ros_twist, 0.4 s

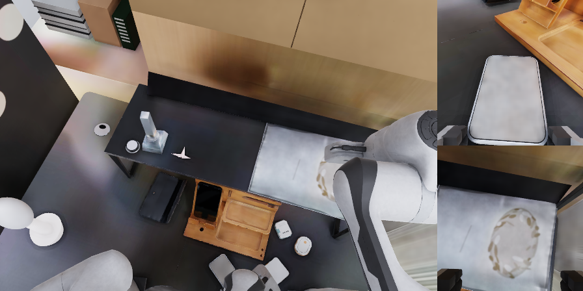R 330 -313 433, 23 -1 -97, -2 -100 0, 78. L 65 -50 27, 43 42 -80, 70 -72 -1, 62. Camera 8 6 1133, 43 2 -90, 8 -100 1

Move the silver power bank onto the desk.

right_twist: {linear: {x: 0.000, y: 0.000, z: 0.000}, angular: {x: 0.00, y: 0.00, z: 0.00}}
right_gripper: {position: 0.078}
left_twist: {linear: {x: 0.001, y: 0.001, z: 0.000}, angular: {x: 0.00, y: 0.00, z: 0.00}}
left_gripper: {position: 0.056}
